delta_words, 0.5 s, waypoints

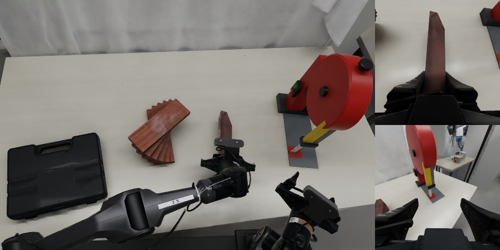R 402 672 161, 59 34 73, 78 0 -63, 100. L 206 817 290, 9 82 56, 99 -6 -8, 40. Camera 869, 9 89 44, 99 -10 0

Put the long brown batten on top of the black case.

R right 0 L left 62 up 105 away 26 cw 20 tipleft 3 close 20
